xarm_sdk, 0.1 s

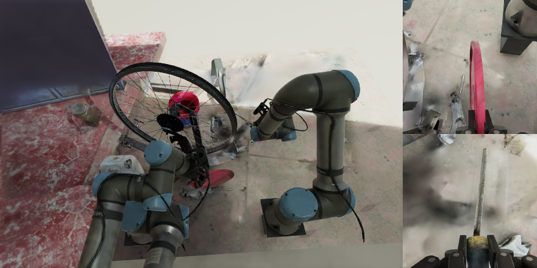R 563 -294 62, 30 35 -89, 75 -66 0, 26. L 133 30 385, 8 -47 -88, -99 -17 0, 10. Camera -198 44 1245, 52 -1 -85, -6 -100 -2
right.set_servo_cartesian([562.7, -294.3, 62.4, -179.9, -27.7, 48.9])
right.set_gripper_position(252)
left.set_servo_cartesian([132.8, 29.8, 385.3, 179.7, -28.1, -80.2])
left.set_gripper_position(93)

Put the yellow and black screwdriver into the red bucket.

right.set_servo_cartesian([561.9, -295.4, 70.8, -179.9, -27.8, 48.9])
right.set_gripper_position(0)
left.set_servo_cartesian([132.7, 29.8, 385.2, 179.7, -28.1, -80.2])
left.set_gripper_position(2)
